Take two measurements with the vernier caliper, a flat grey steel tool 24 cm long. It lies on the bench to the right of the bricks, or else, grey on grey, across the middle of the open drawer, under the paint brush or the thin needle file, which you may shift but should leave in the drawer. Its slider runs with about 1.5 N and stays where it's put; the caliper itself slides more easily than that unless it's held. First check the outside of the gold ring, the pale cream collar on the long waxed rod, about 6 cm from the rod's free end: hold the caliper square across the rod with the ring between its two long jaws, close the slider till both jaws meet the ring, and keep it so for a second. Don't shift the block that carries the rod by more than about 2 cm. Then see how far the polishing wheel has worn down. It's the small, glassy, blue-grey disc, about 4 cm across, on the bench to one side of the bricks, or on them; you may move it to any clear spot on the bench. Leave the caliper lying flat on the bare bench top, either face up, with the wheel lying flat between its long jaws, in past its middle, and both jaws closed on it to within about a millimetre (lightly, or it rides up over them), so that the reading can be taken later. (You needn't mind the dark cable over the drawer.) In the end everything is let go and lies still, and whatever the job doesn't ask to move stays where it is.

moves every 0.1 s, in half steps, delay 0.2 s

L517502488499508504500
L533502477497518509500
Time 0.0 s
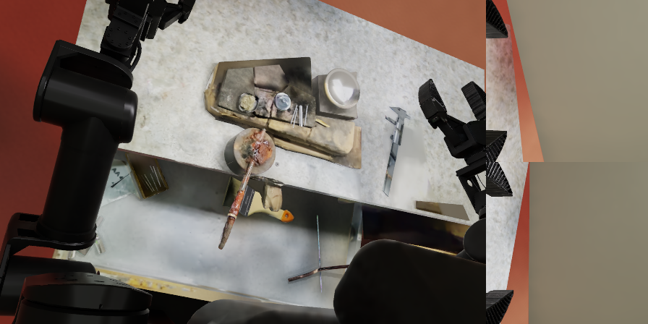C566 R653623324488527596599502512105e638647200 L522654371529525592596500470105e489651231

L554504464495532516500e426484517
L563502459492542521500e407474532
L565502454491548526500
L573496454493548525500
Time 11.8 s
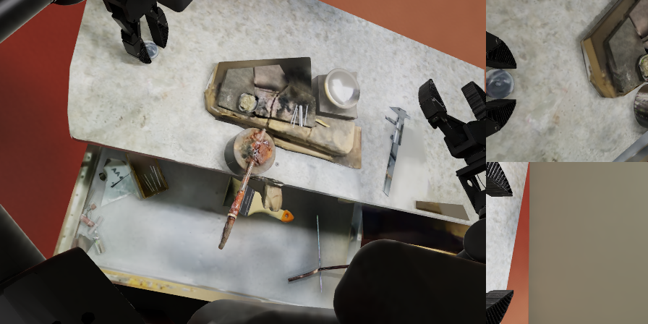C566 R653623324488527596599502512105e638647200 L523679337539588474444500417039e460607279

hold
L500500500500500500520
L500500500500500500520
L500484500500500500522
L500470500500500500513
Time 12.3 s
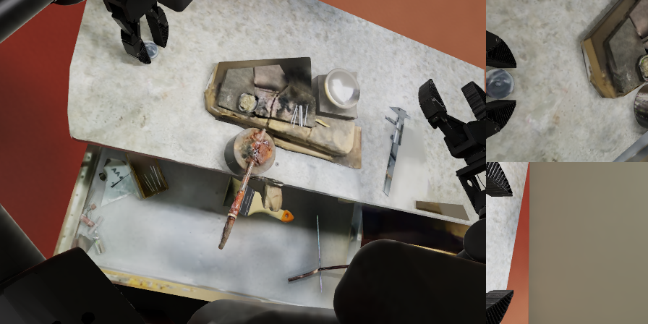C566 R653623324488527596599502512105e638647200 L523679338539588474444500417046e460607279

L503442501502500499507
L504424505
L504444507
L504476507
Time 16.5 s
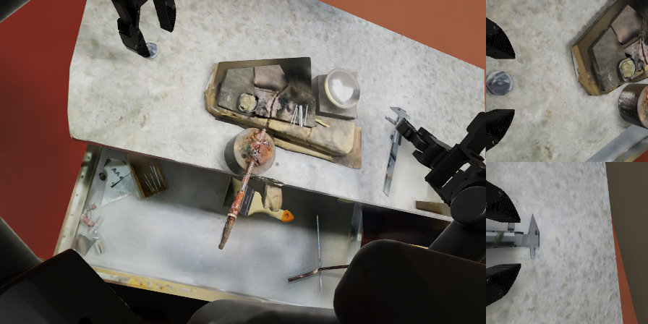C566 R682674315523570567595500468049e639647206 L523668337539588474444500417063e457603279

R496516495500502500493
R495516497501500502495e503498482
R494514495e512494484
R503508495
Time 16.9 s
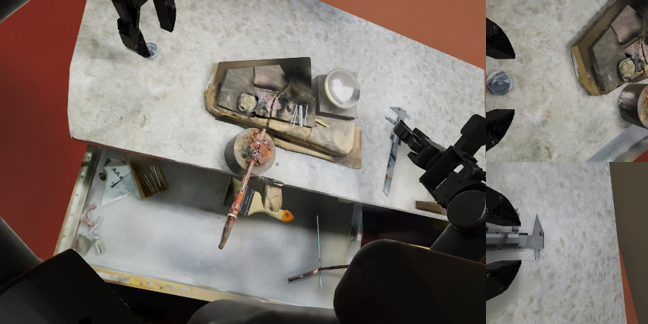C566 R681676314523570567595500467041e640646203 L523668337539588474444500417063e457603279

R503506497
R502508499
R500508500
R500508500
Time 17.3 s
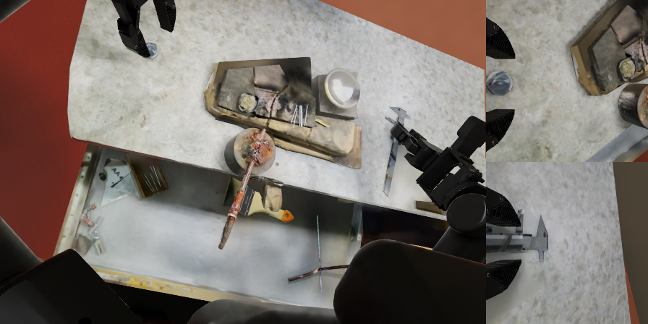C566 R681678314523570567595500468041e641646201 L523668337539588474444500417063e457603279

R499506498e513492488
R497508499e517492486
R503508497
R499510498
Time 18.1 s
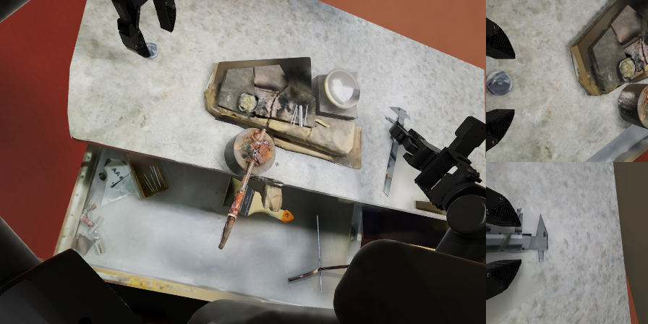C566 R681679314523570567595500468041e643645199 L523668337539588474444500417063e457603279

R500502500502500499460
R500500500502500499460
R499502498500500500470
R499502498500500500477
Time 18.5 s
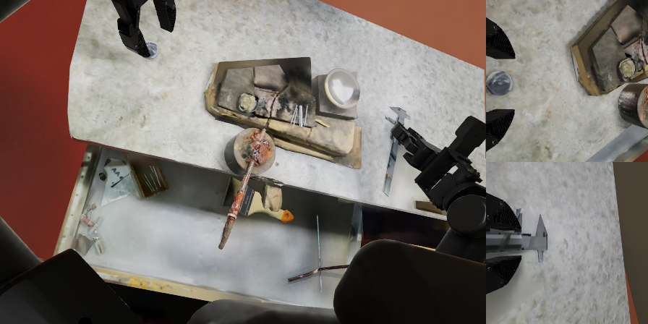C566 R681679314523570568595500468027e643645199 L523668337539588474444500417063e457603279

R499502498500500500477
R499502498500500500477
R500492500
R500482500
R501460502
R502440506
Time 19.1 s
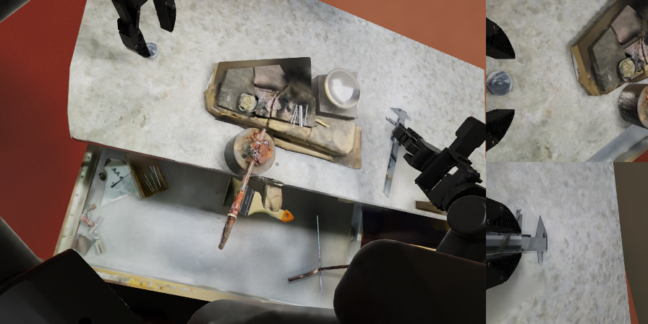C566 R681679313523570567595500468024e643645200 L523668337539588474444500417063e457603279

R503452510
R503476510e512494505
R502492506e510494497
R507494502
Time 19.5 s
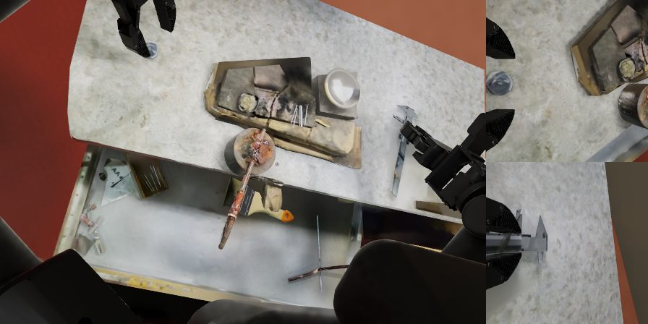C566 R681672313523570567595500468024e644644203 L523668337539588474444500417063e457603279

R505494503
R503494503
R501494504
R501496504
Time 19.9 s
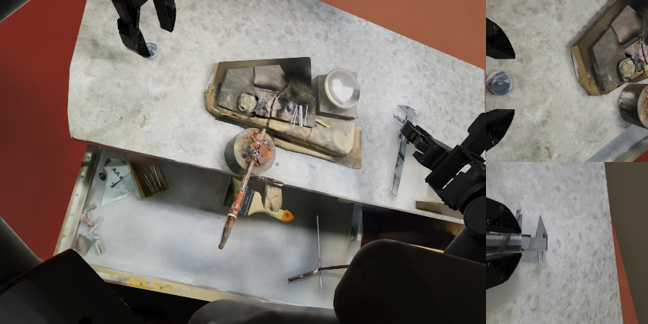C566 R681672313523570567595500467024e645644202 L523668337539588474444500417063e457603279

R503496501
hold
hold
hold
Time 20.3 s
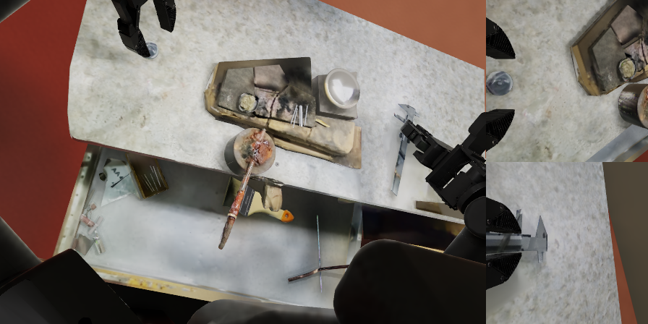C566 R681672314523570568595500468024e645644201 L523668337539588474444500417063e457603279

hold
R485480492505496494490
R472460484507492489490
R453446471515484481490
R444442463521480472490
R429452449521476468490
R416460441523474467490e495428334
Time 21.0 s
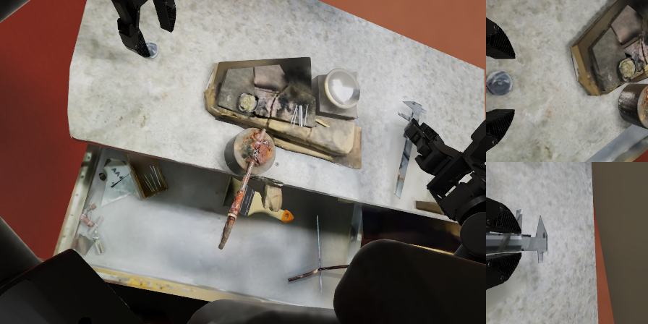C566 R675661311525560576596493474024e644642191 L523668337539588474444500417063e457603279

R405478434523474467490e484406333 L523490486497496503500
R400496429521474468490 L543480471495490504500
R392518425521474472490 L566466456493482504500e492482502
R394526425521476474490 L572464448490474507500e497482505
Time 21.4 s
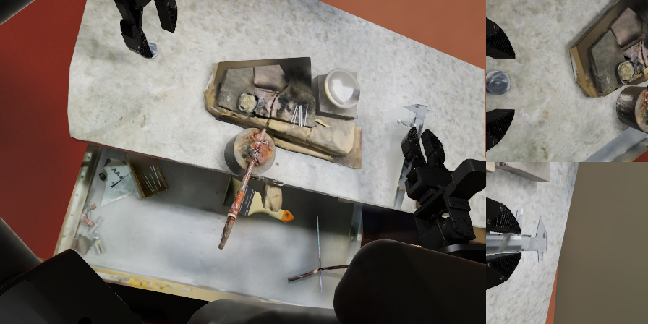C566 R661650302525536590595471486024e642629162 L526667336539588474447498415063e456602279

R398538423519478475490 L576458436489472506500
R399538427519478475490 L582456428491470499500
R400538429519478475490 L576450423493470490491
R403536432521478474490 L568452417493472483491
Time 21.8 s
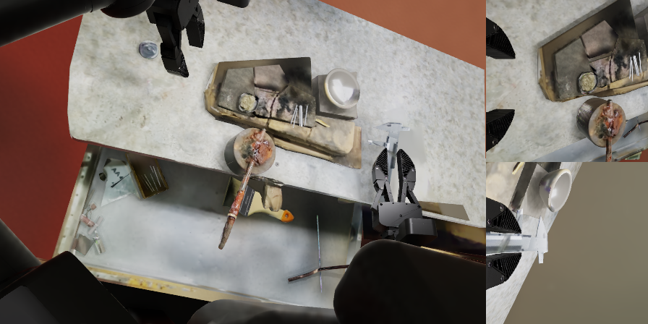C566 R641650289514513598588452494024e637614145 L540660326541588476466490407063e455601279

R402532435522478476490 L548462407492478475487
R403528439522480476490e481514500 L537466400494484468491
R401520441523480474490e479516500 L520482393495490464493
R406514442523480474490 L512490387496498461500
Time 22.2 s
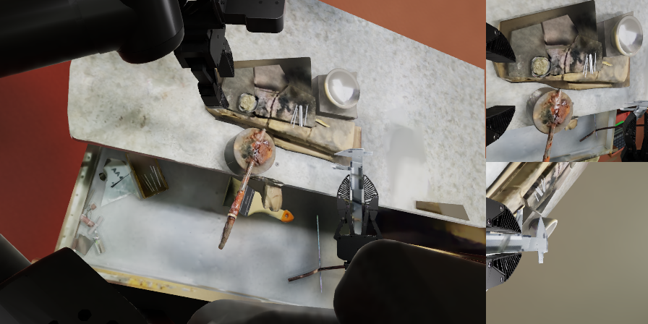C566 R621654276499494600577436497024e636612143 L553650309557580480482489402053e451604274

R406510442522480476490 L500506382497502463500
R406506442522480476490 L496514382499504463500e426482379
R408504443522480476490 L490524383497508463500e436466392
R415502445524482476490 L489530386495510464500
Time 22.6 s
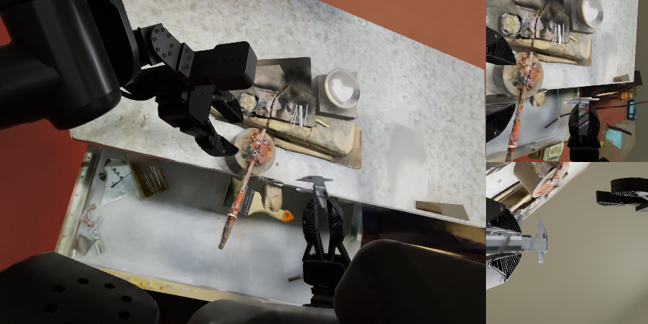C566 R601655264481478596563423495024e633614144 L556648287577560481481494402048e438607254

R430504453519486481490 L487532401495508470500
R444506461512490486490 L486532416495508477500
R459504471508494491490 L489528434495506485500
R470504478505496494490 L492524450495502491500
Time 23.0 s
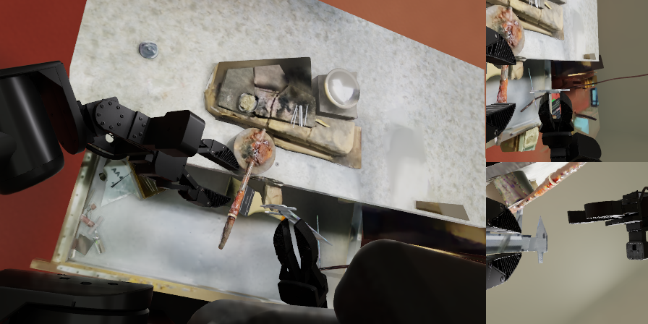C566 R585655253465468588551415489024e631616144 L554651268589539475473500404048e429600239

R484504488 L497514472
R494504495 L498510486
L499504496
L499504496
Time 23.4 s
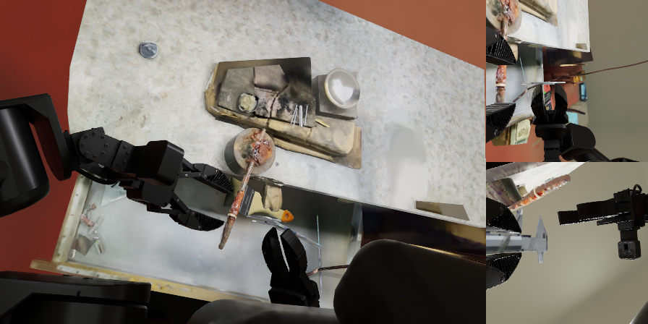C566 R580656250461466586548413488024e630616143 L553654260590534473471500404048e428599237

L499504496
L499504496
L499504498
hold
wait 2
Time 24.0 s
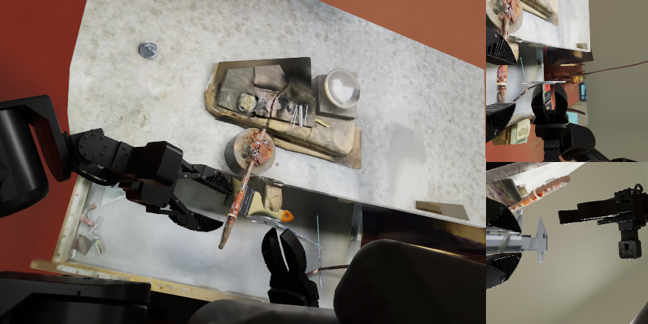C566 R579656250461467586548413488024e629616143 L553654260590534473471500404048e428599236

hold
R487510500500504500490 L508504498501504502487
R475520502500506500490 L513508496501506502487
R468526504499506503490 L518504496502508499477
R471522507499506503490 L516504497502508499483
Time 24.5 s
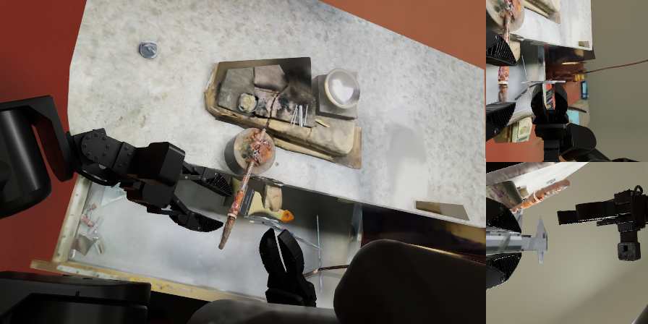C566 R578657249462467586548413487024e628616143 L554655259589535472470499405042e428601236

R481514506e497514509 L511502501502504499489
R485512505500504500490e507512510 L509502501500500500492
R484512501 L508504499500500500495
R482510502 L508502499
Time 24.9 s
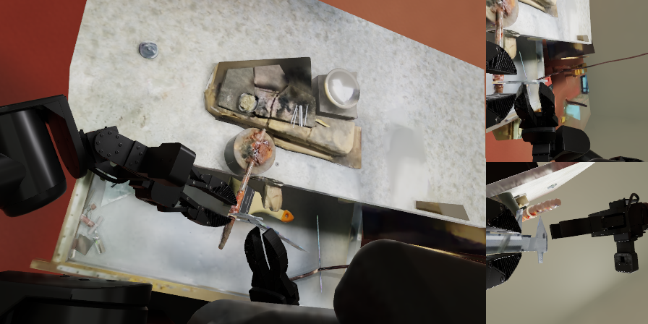C566 R573661250466467588548413486024e623620144 L556656258588535468466500406023e430606236

R489510504500502500490 L506500500
R490508503 L504500501
R494504502e511506507 L510502497
Re519506508 L513502496
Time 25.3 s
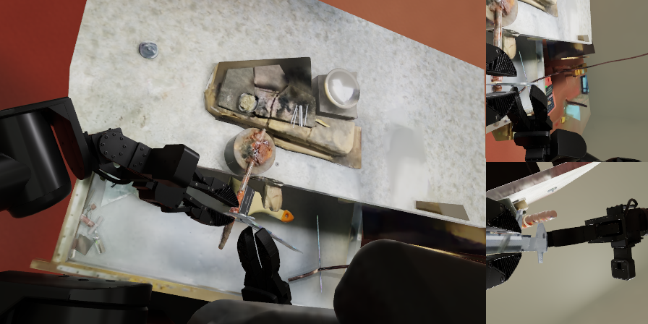C566 R570664250467468589547413486024e623621146 L558657258588535468466500406019e431608236

L511500496
L506498498502500499481
L502498499500500500481
L502498499500502500488
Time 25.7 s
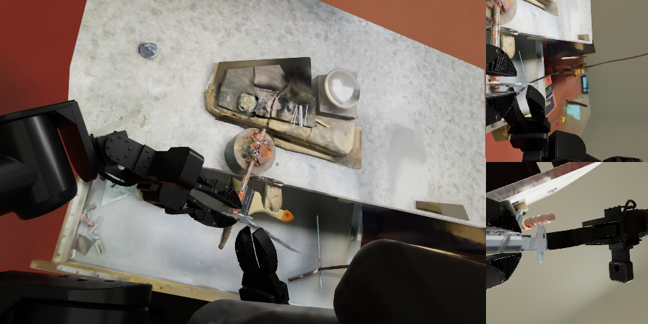C566 R570664250467468589547413486024e624622146 L559658258588535468466500406016e432610236

hold
hold
hold
hold
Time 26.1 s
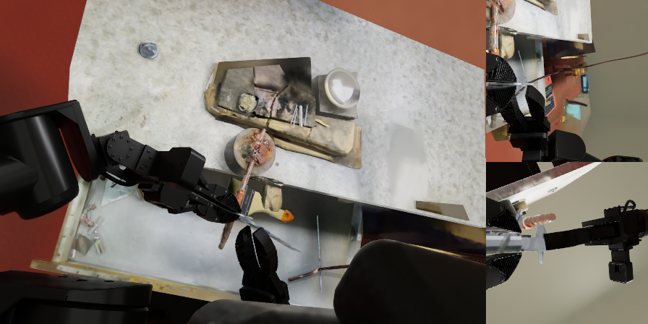C566 R570664251467468589547413486024e624622146 L560658257588535468466500406002e432611236

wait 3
L504502499
R498500501 L510506497
L508504498
L506502498
R496498501 L506502498
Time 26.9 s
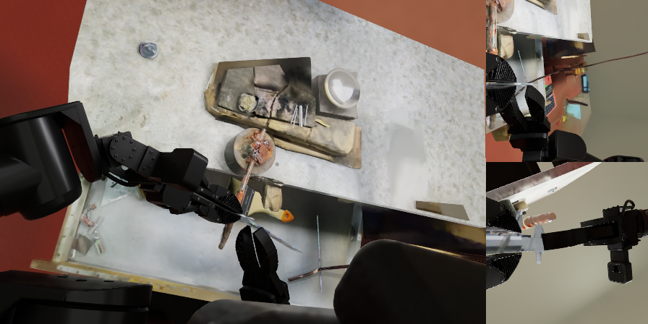C566 R570664251467467589547413486024e624622146 L561658257588535468465500406002e433612236

L506504498
Re514502506 L506504498
R500500500 L500500500
L500500500
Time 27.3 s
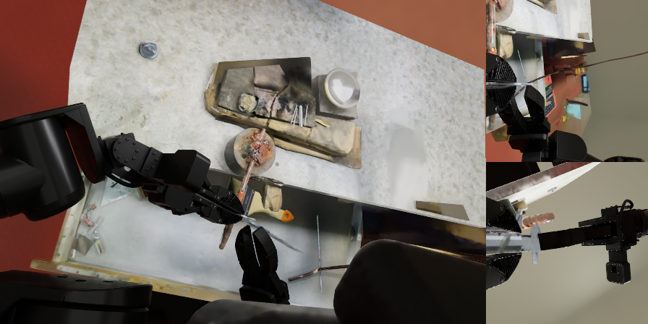C566 R570664251467467589547413486024e624622147 L562659257588535468465500406002e434613236

hold
hold
hold
hold
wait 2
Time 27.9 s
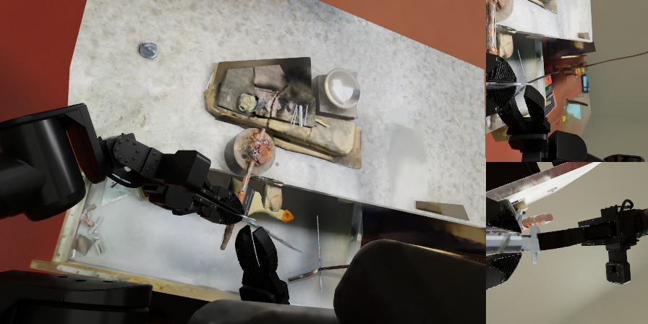C566 R570664251467468589547413486024e626622147 L562659257588535468465500406002e434613236

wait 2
L506502498
L506504498
L502502499
L496500501
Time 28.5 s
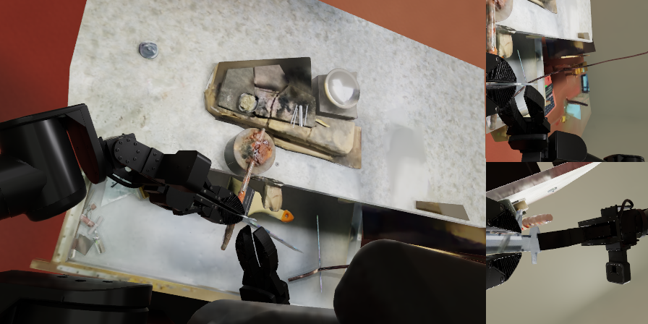C566 R570664251467468589547413486024e626622147 L562659257588535468465500406002e434613236

L494498502
L496500501
hold
L502502499
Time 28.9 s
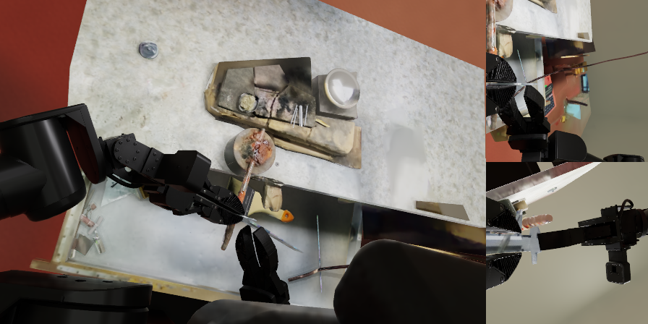C566 R570664251467468589547413486024e626622147 L562659257588535468465500406002e434613236

hold
L502502499
L500500500
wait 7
R510502497 L496494501
R519506494 L492490502
R530502490 L498482501
R538498488 L506478500
R540492487 L510474499
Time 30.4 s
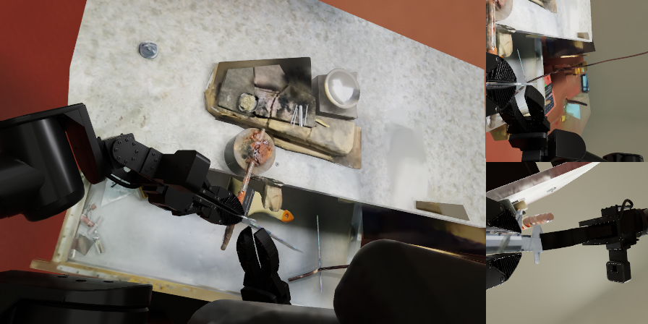C566 R571664250467467588548413486024e627622147 L561658256588535468466499406002e433612236

R537492490 L511476501
R531492492 L509480501
R520496496 L505488503
R518498496 L503490501
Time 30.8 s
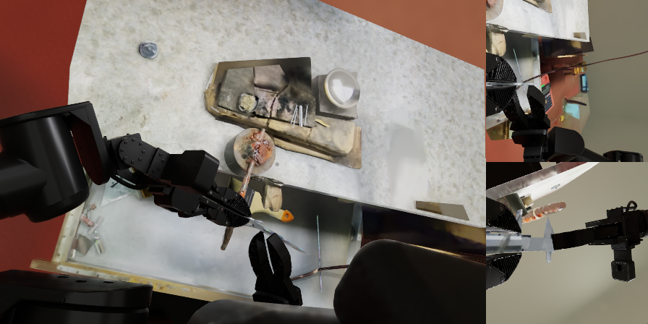C566 R577662248467467588548413486024e631619146 L563654256588535467466499406002e433612237

R520498498 L503488503
R522496497 L505486503
R522496495 L505486503
R522496495 L504486501
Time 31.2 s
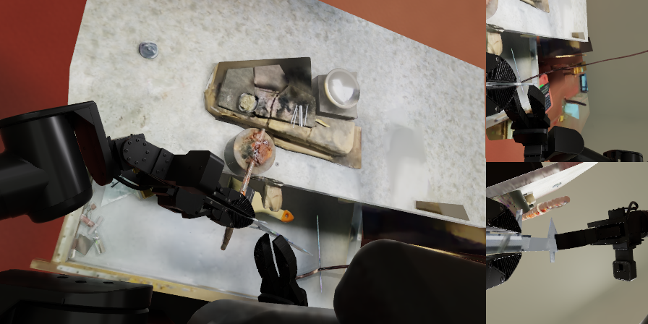C566 R579661247466467588548413486024e633617146 L564652255588535467466499406002e433612237

R518498498 L503490503
R513500500 L501494504502500499520
R511502501 L499496504502500499520
R508502499 L499496503502500499517
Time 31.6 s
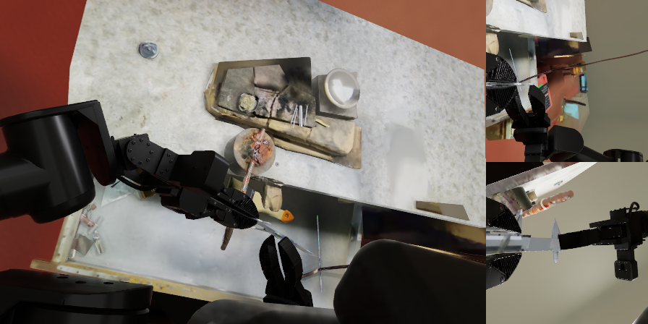C566 R581661246467467588548413486024e635616145 L565651255588535467466499406003e433612238

R508502499 L499498503500500500507
R504502501
R504502501
hold
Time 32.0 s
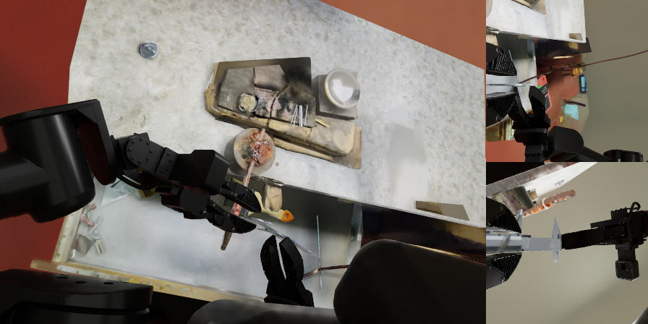C566 R582661246467467589548413486024e635616145 L565650255588534468466500406021e433612238

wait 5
L483496505
L464490513
R511488522495496506490 L447502523499500503511
R524478543491492511490 L437512526495498506511
